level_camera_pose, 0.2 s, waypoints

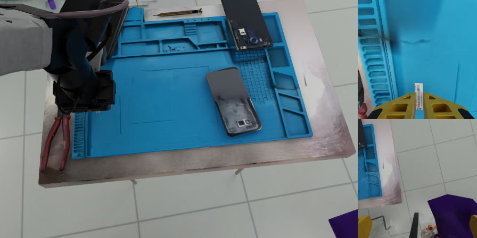R 423 250 220, 1 88 47, 100 1 -3, 94. L -155 543 267, 2 99 10, 100 -2 7, 5. Camera 570, 1 92 40, 100 -1 0
R606562305501588547600501497094 L461636317502599510600498507005

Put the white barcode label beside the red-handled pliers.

L460636320499599513600500508002
